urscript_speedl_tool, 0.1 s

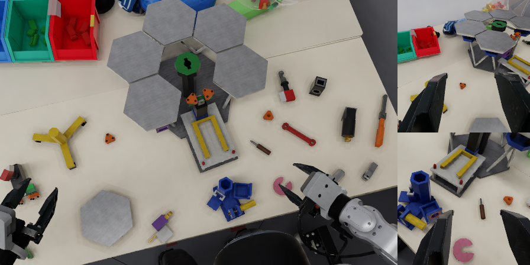R 182 781 162, -64 48 60, 59 -18 78, 45. L -263 663 117, 32 26 91, 95 -1 -33, 46. Camera 929, 0 95 31, 100 0 0

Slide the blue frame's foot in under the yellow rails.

speedl(in_tool([-0.033, -0.097, 0.086, 0.15, 0.26, 0.10]), a=5) # right
rq_move(116) # right
speedl(in_tool([0.000, 0.000, 0.000, 0.00, 0.00, 0.00]), a=5) # left
rq_move(113) # left
